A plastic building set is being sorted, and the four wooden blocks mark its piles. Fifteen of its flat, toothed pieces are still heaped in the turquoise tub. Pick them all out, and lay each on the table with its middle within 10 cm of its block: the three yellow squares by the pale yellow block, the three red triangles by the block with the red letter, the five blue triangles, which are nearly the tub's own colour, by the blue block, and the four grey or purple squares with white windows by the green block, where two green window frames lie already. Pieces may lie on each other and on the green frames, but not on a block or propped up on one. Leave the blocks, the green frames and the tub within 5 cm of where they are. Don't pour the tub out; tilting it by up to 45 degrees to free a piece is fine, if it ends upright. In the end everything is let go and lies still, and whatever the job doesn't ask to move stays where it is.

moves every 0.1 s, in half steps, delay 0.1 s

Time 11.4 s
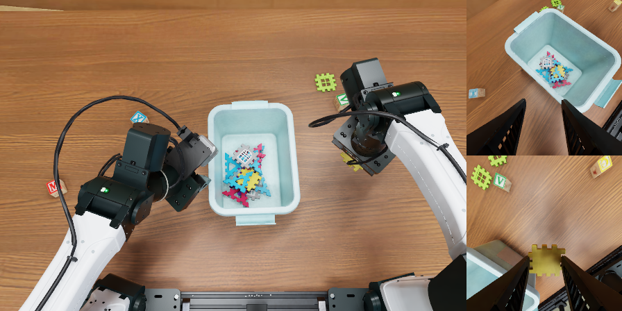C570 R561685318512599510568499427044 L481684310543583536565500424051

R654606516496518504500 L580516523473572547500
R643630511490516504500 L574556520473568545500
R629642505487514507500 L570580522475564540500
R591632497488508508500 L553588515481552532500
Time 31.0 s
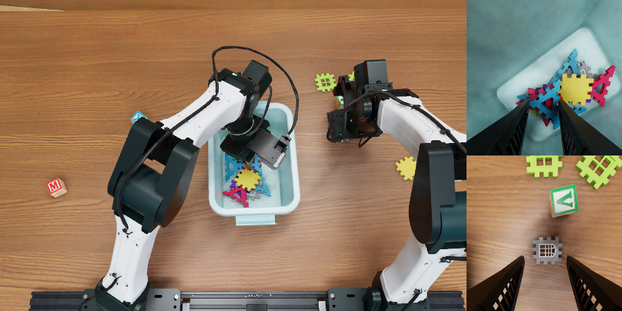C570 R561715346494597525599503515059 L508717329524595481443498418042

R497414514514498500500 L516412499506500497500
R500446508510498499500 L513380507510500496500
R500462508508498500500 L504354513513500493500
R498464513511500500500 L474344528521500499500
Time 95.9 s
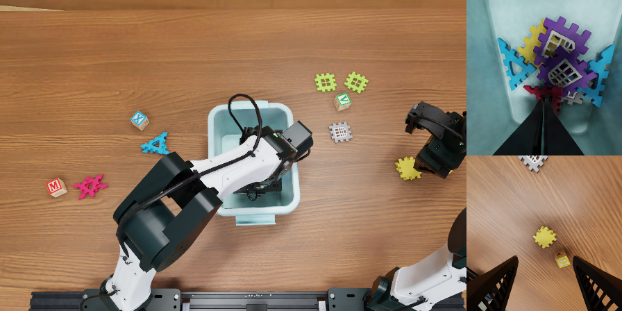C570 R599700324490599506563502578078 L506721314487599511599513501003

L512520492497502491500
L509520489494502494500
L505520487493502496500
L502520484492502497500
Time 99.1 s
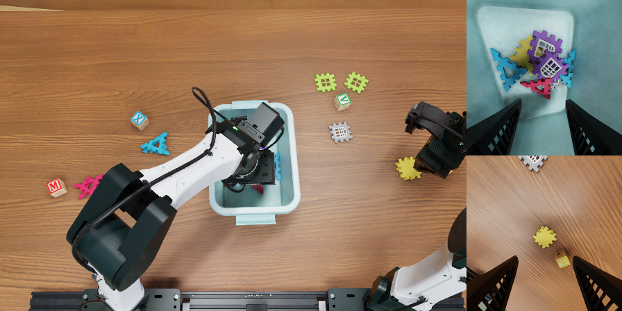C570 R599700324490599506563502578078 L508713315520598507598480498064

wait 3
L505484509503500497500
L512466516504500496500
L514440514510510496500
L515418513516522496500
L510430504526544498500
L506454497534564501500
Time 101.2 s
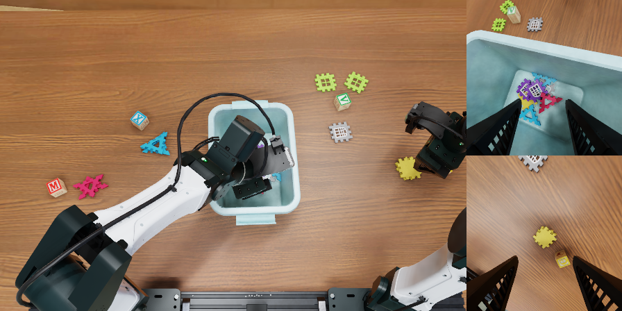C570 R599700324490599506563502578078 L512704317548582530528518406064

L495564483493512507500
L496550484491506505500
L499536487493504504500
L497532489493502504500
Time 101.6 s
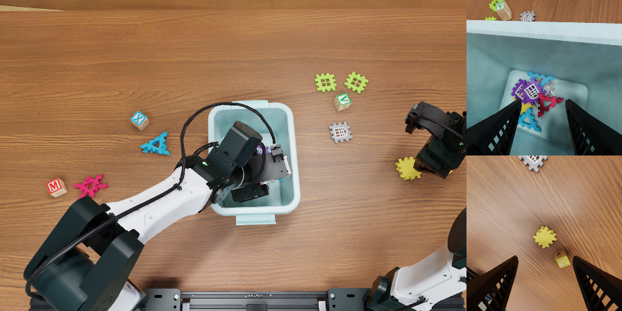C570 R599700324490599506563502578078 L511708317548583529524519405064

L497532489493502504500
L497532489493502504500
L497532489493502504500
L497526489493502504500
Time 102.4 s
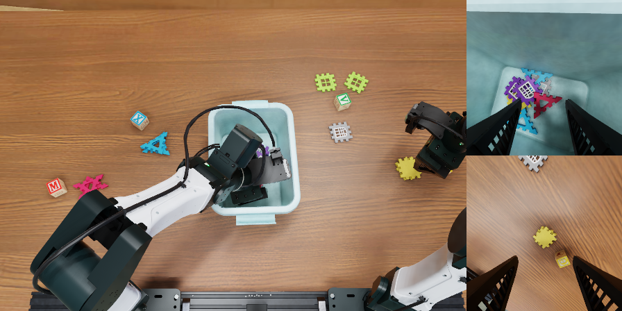C570 R599700324490599506563502578078 L511712315547584526524517404064

L507512499506522500500
L514524500513542499500
L510538499510538499500
L502546496506524500500
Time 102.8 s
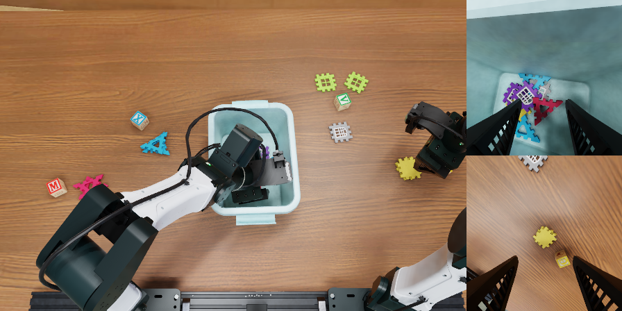C570 R599700324490599506563502578078 L513715316551583523511521403064

L499536496501512501500
L497528497
L499512501
L497504503
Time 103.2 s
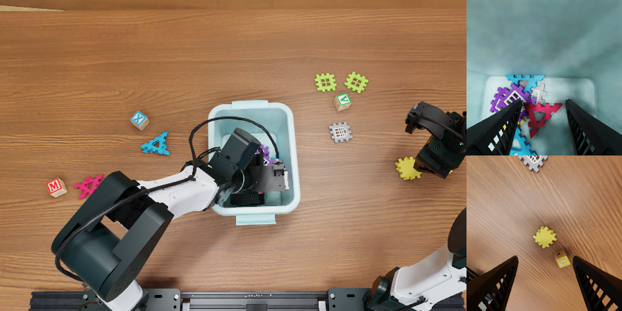C570 R599700324490599506563502578078 L513721315552583521505521402064

hold
L497502503
L497502503
L497502503
L497500503
hold
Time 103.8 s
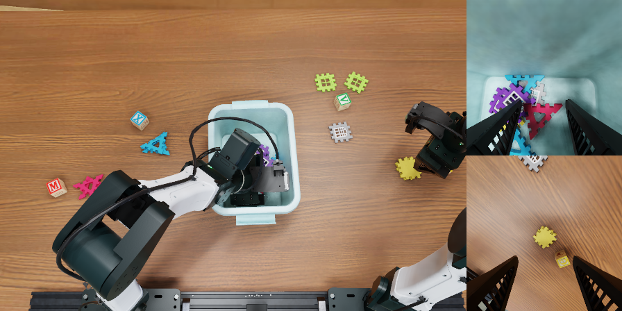C570 R599700324490599506563502578078 L513721315552583521505521402064

hold
hold
L500500500500500500484
L500500500500500500484
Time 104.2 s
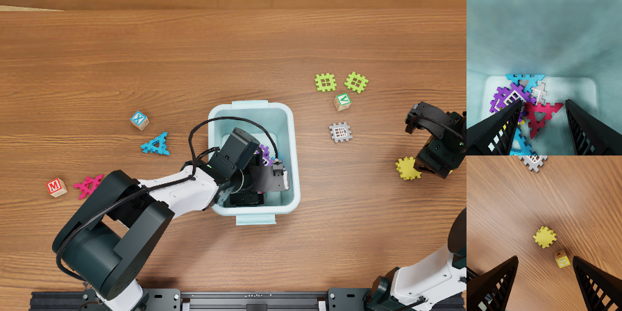C570 R599700324490599506563502578078 L513721315552583521505521402060

L500500500500500500492
L500500500500500500495
L500500500500500500495
L500500500500500500495
L505486509503500497505
L511472517504500496500
L510466516504500496500
L510460516506500494500
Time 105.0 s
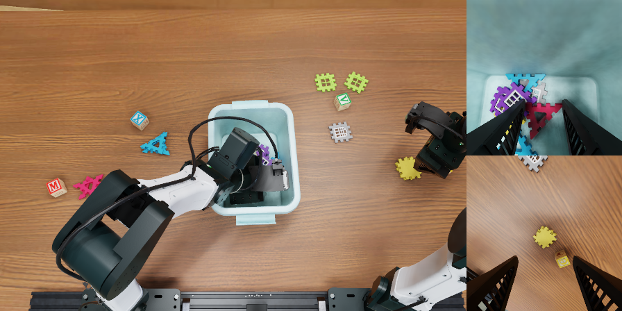C570 R599700324490599506563502578078 L513721315552583521505521402053

L507426516506500494500
L504394516509500495500
L511352523513500490500
L518328527516502488500
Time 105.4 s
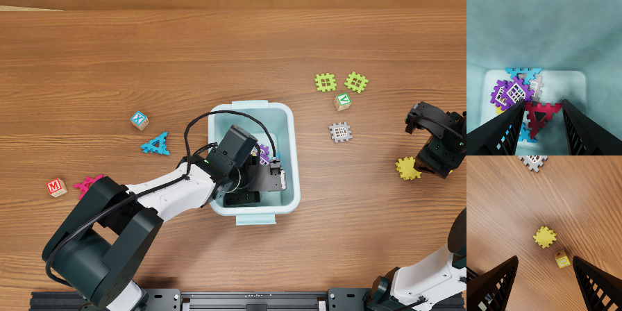C570 R599700324490599506563502578078 L510716313548586517505517402053

L498336527507500499500
L481350526501500510500
L450384534492498527500
L425410543488496539500
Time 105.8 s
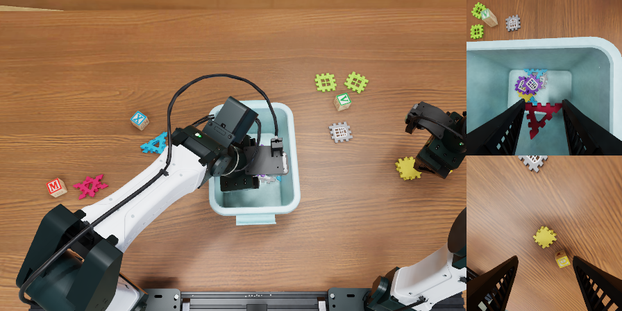C570 R599700324490599506563502578078 L505692314540591509505508400053

L422450552488496545500
L425484552489498546500
L448500541496502534500
L467504532504502521500
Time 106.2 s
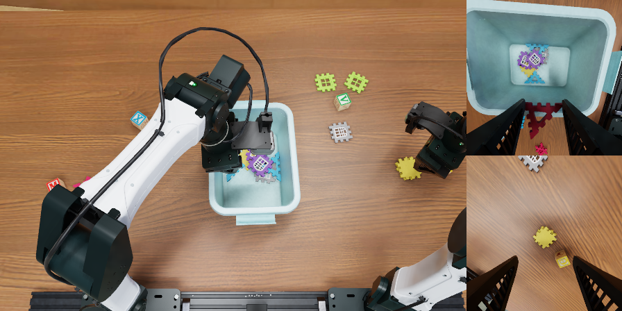C570 R599700324490599506563502578078 L494688318520598498507497400053

L484494521507502510500
L491488514508502506500
L495486513507502504500
L495484513506502503500
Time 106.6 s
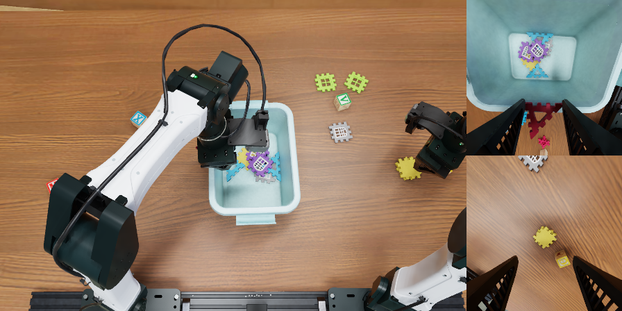C570 R599700324490599506563502578078 L491690320515599498506497400053

L497484511506500503500
L498484513506500503500
L498488510
L500494506
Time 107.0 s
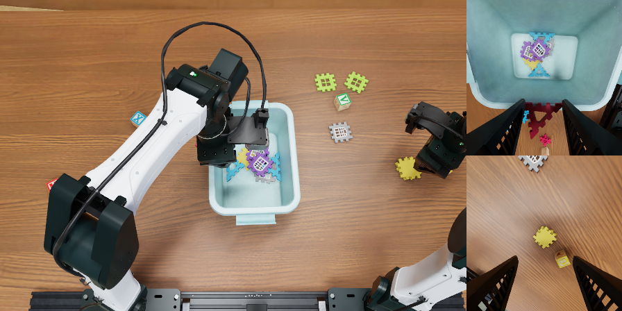C570 R599700324490599506563502578078 L491689322514599500506499400053

hold
hold
hold
hold
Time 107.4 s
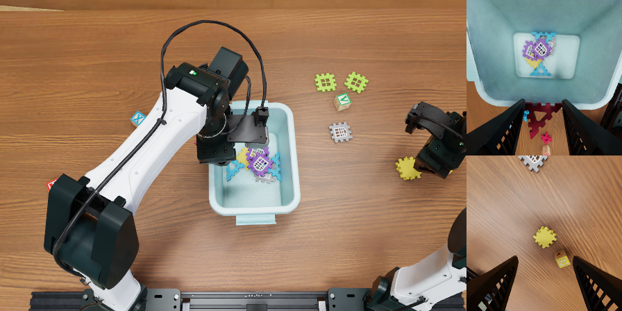C570 R599700324490599506563502578078 L491688322513599500506499400053

hold
R490490501500498500490 L493490498501498499500
R482480501500496500490 L483480497500496497500
R443450501500486500495 L441480496502484493500
R404418509504476499500 L404478498506474489500
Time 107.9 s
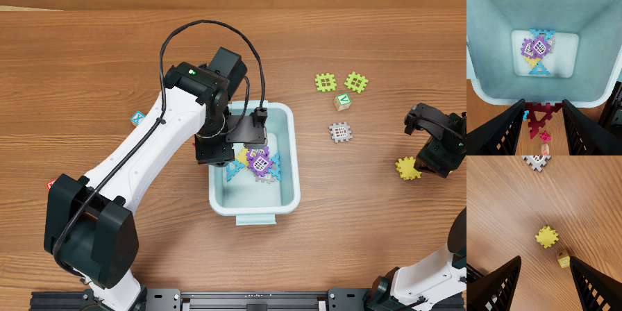C570 R596700321487599502561506579069 L487688322512599499509498400053

R367404519510466496500 L365480485507464485500
R351406523517464495500 L351484479508460482500
R340438517513464496500 L345500476506460480500
R337464512509466497500 L348514476508462479500
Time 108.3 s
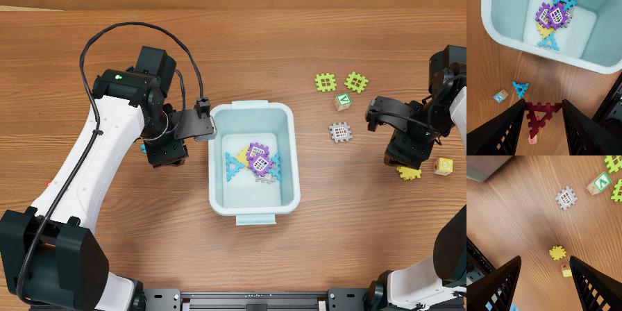C570 R570688324488599502539503592069 L460686321517598506536499407053

R337478509506468497500 L349550475508464479500
R340482509506468497500 L352580475508464479500
R338488510506468497500 L365604474506468480500
R338498510502468496500 L379616474505472479500
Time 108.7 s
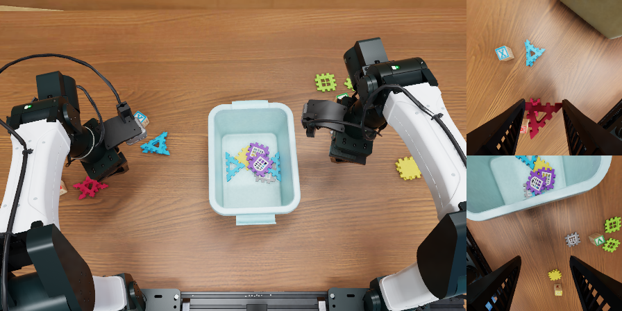C570 R544685324488599502519500598069 L433695319520597515558500419053

R348516509502470496500 L419618475502482479500
R358530511502472496500 L451610478502490482500
R400568502500480494500 L488582484503498486500
R431598500500486494500 L507564487503502489500
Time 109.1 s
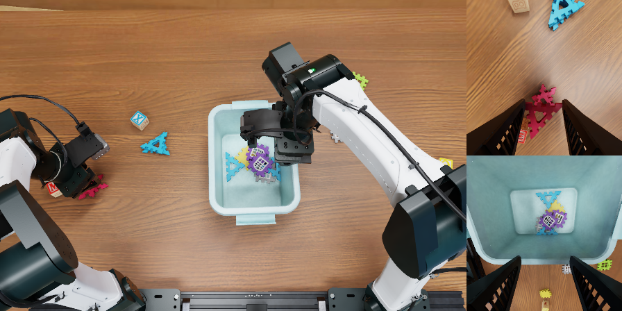C570 R518689324489599498497501600069 L415713317523595519569498428053

R470606495497494494500 L517540489502504490500
R495608489495498491500 L519526488502502490500
R502584493496500493500 L517514489502502493500
R502562496 L516510490502500493500
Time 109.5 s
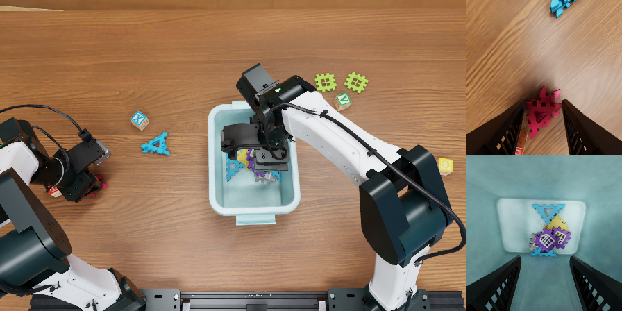C570 R512705325489599499493500600069 L415719317524595519568497427053

R497538500500500497500 L516510490502500493500
R496524501 L516508490502500493500
R499516499 L516510490502500493500
R500514497 L513506493502500493500
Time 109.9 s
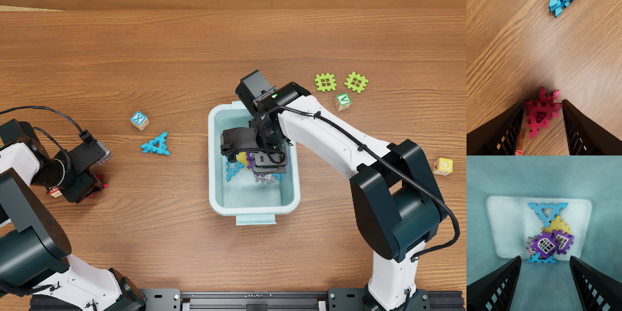C570 R511709325489599499493500600069 L416720316525595519568497427053

R500514497 L506502497
R500512497
R500512497
R500512497
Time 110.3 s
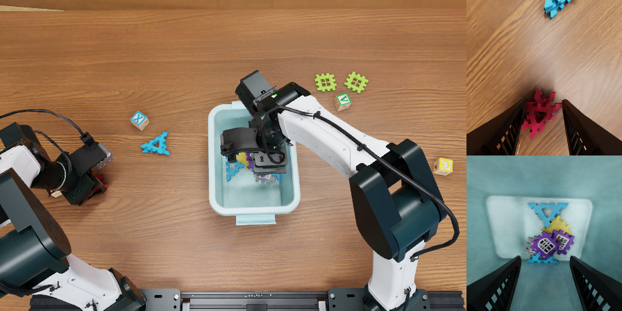C570 R511709325489599499493500600069 L417720316528594520568495427053

R499512499
R500508497
R500506497
hold
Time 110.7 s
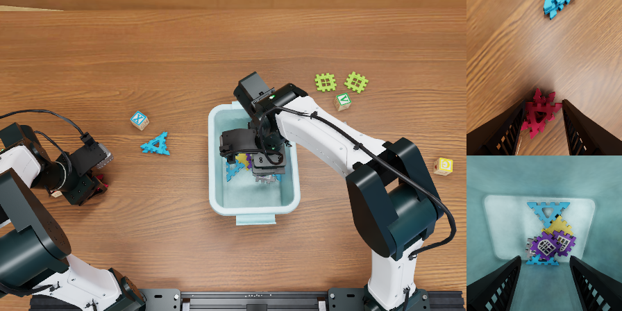C570 R511711325490600499492500600069 L417720316528594520568495427053

hold
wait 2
R500518503501500501500 L500500500499500501516
R500536503503498500500 L500500500499500501516
R504544499 L500500500500500500509
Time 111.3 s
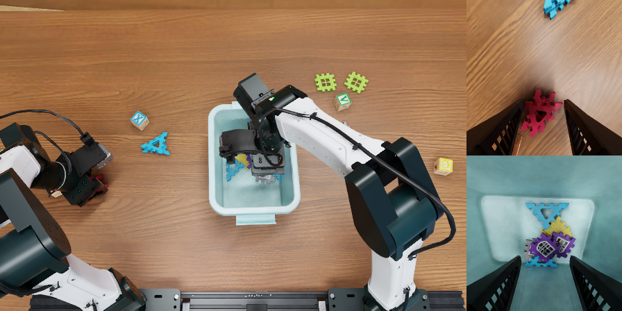C570 R511713326489599501493498600069 L417720316528594520568495427068

R504544496
R503530497
R501520499
R500508500
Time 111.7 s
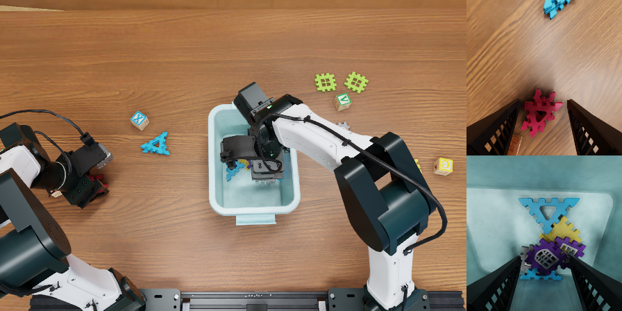C570 R511720325491600500493499600069 L417720316528594520568495427068

hold
hold
hold
R500500500500498500488 L494486508503500503500
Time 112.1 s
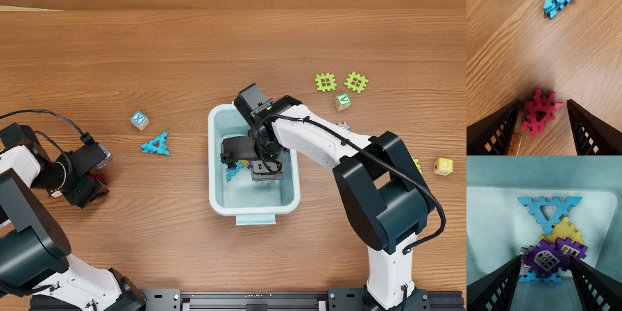C570 R511720325491600500493499600069 L417720316528594520568495427068

R500500500500498500488 L488472517504500504500
R494486508503498503493 L490442515
R490474515504498504494 L490414515504500504500
R490468515504498504494 L490394515508500506500
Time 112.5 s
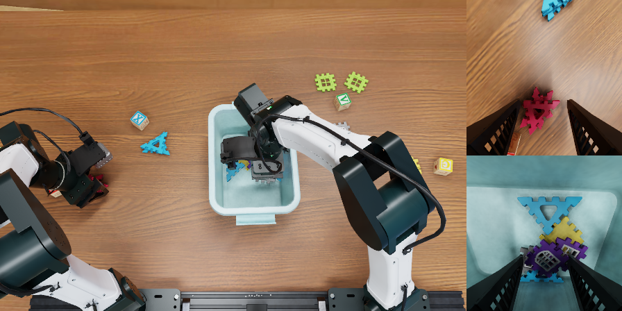C570 R511720325491600500492499600063 L418716315530594517568492427068

R488462517506500506504 L488386517510500507500
R491434514504500504500 L491408514508500506500
R493406510504500504500 L493432513508500506500
R490370515508500506500 L496458510507500504500
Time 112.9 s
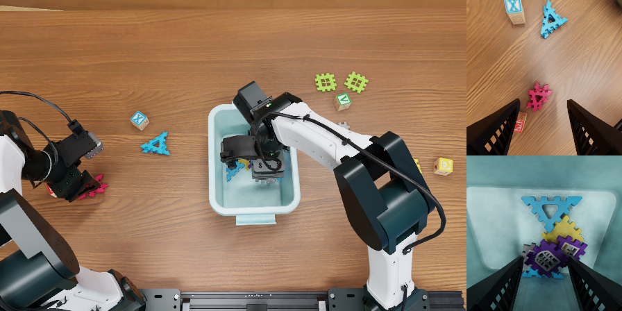C570 R512717324493600496492503600063 L417703315529594518568493427068

R487344518511500509500 L496470510506500503500
R494338520514500512500 L494474511507500504500
R504346516514500512500 L493474513507500504500
R532382505510500513500 L493474513507500504500
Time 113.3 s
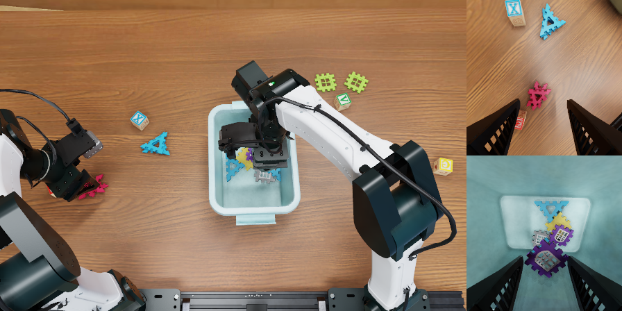C570 R512700324494600495492505600063 L418703315529594518568492427068

R554408501508500514500 L493474513507500504500
R554440501505500514500 L496478510506500506500
R541466494503498511500 L497486506
R520482489500496508500 L499494501
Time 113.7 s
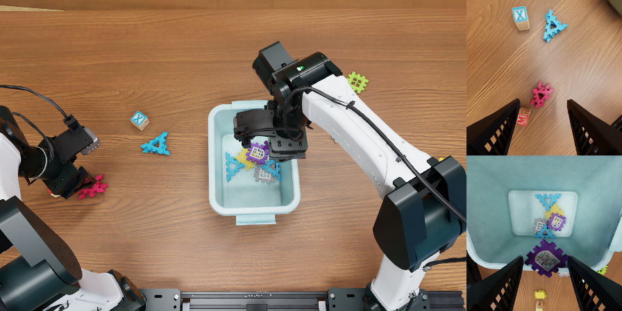C570 R521689325491600497494502600063 L416700316527594521568496427068

R507484490501496507500
R502476493503498509500
R502476493503498509500
R500474494503500509500
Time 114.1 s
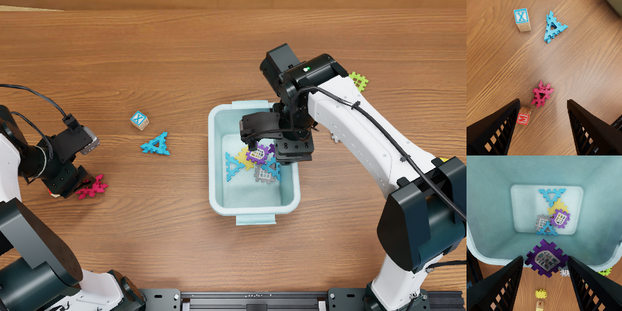C570 R521691324491599495492504600063 L416699316527594521568496427068

R500472494504500507500
R500476497504500507500
R500484500
R501496499
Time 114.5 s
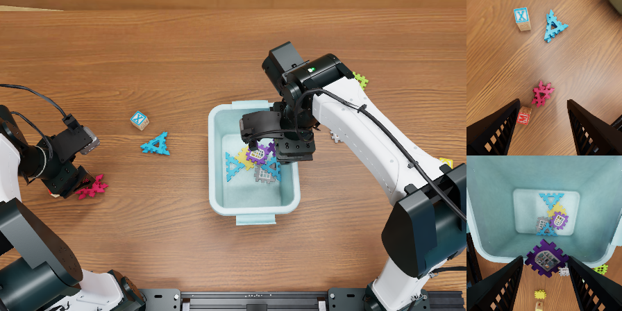C570 R521687323487599498491501600063 L416699316527594520568496427068

hold
hold
hold
R507494504499504499500
R513486507499508499500
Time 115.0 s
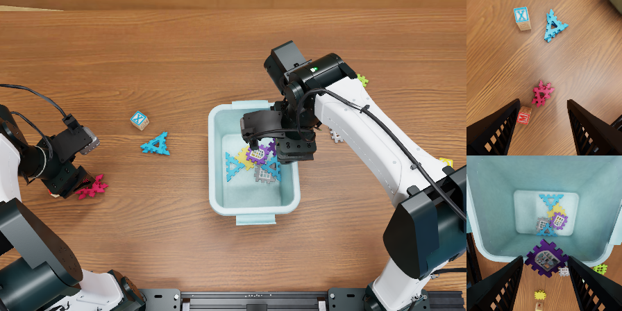C570 R521687323487599497491502600063 L416699316527594520568497427068

R539486526500530500500
R560486548503550500500
R587500569504574499500
R601516577504588499500
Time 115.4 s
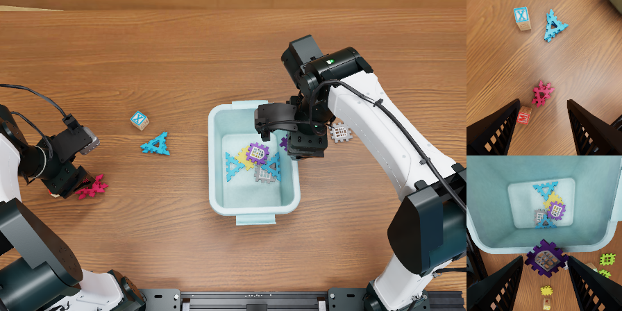C570 R531687327487599497512504599063 L416699316527594520568496427068

R610554580503594497500
R616594575497598497500
R612628559490594496500
R605644549485588495500
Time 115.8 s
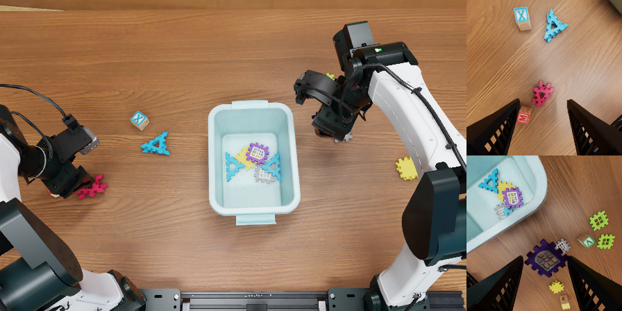C570 R547694341486599509553499585063 L416699316527594520568496427068

R577634532485568495500
R556620521487552495500
R530594508490532496500
R514576500493518496500
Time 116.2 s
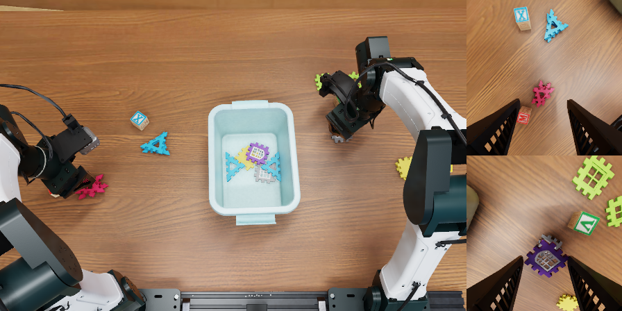C570 R560714348490599509579503561063 L416699316527594520568496427068

R507554496493510496500
R507540496494508494500
R507532499494506494500
R507528499494506494500
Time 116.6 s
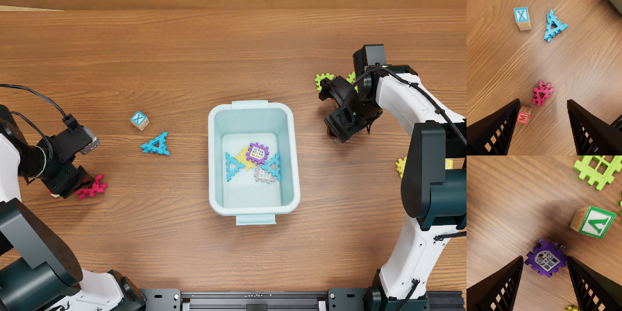C570 R560718347489599509581503559063 L416699316527594520568496427068

R507528499494504494500
R507526499494504494500
R506526497494504494500
R504520499496502496500
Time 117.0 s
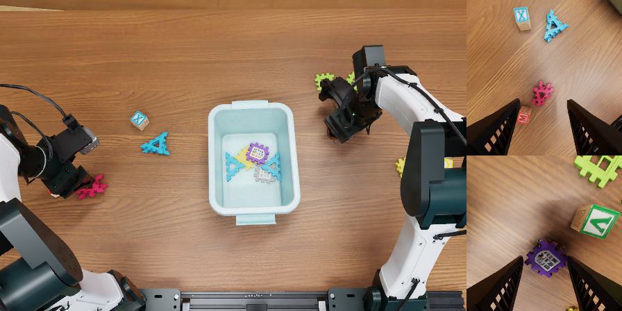C570 R561720347491599508581503558063 L416699316527594520568496427068

R503510503
R501504501
hold
hold
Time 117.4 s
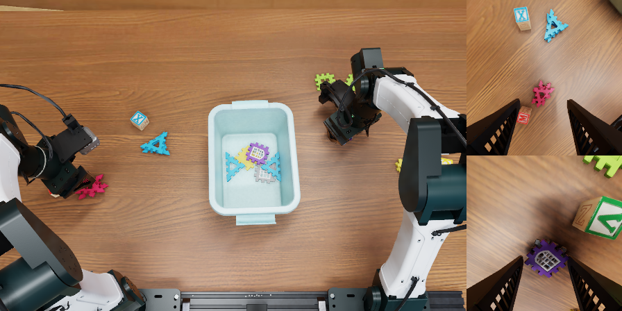C570 R561721347492599507582503557063 L416699316527594520568496427068

hold
hold
R499498501500500500516
R499498501500500500516
R500498503501500501510
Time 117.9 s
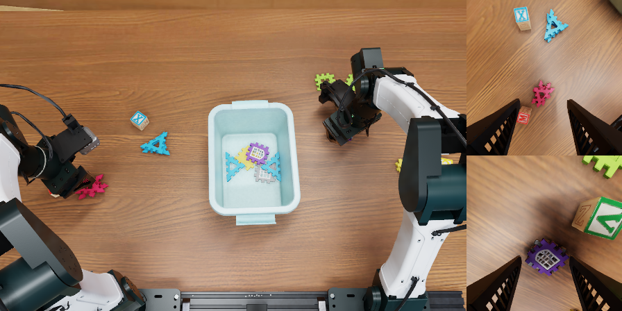C570 R561721347492599507582503557072 L416699316527594520568496427068

R500496503
R500482511503500500500
R498468521506500500500
R498462521507500502500
R500462517506500500500
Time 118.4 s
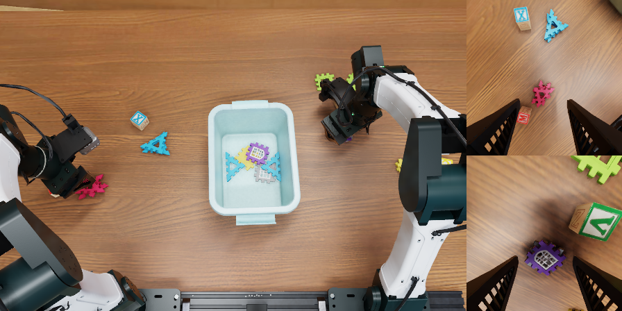C570 R561719349492599509582501557077 L416699316527594520568496427068

R498434507
R497400508
R473360509511488503500
R447330509517476503500
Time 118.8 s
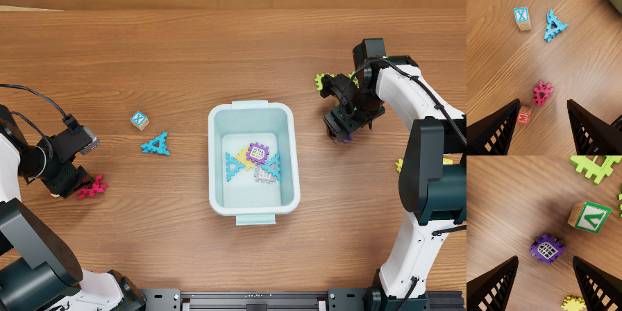C570 R561714347492600502582505557077 L416699316527594520568496427068

R397322496520454506482
R355330484520436509482
R330372469517422512492
R324406463514418514500
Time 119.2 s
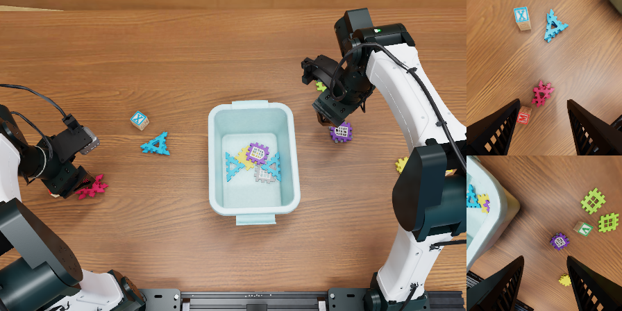C570 R545691344491600504567504574061 L416699316527594520568496427068

R336474452507420513500
R346528448500422511500
R378582453496436507500
R409618460491450505500
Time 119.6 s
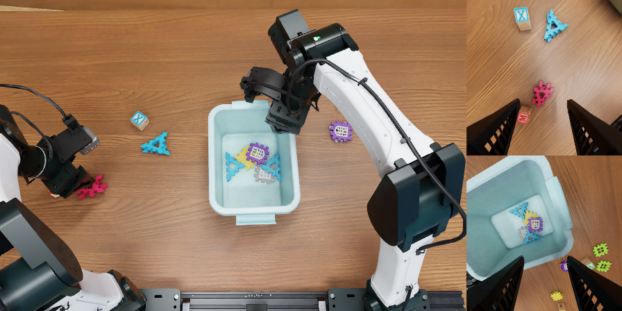C570 R518686338484599504531502595060 L416699316527594520568496427068

R453622468490468501500
R478608474490480501500
R492578480493488501500
R495560480494492503500
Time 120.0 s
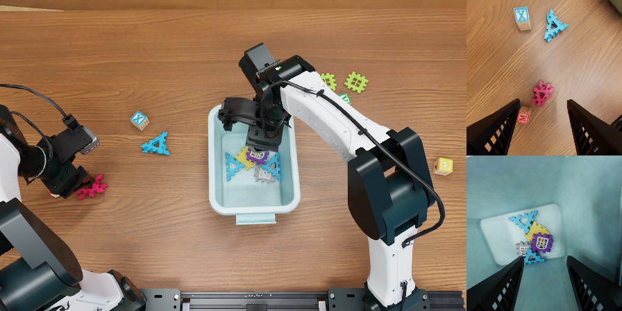C570 R509705336483599499516503599060 L416699316527594520568496427068

R495538483494494503500
R495526483494494503500
R495516486496494501500
R495512486496494501500
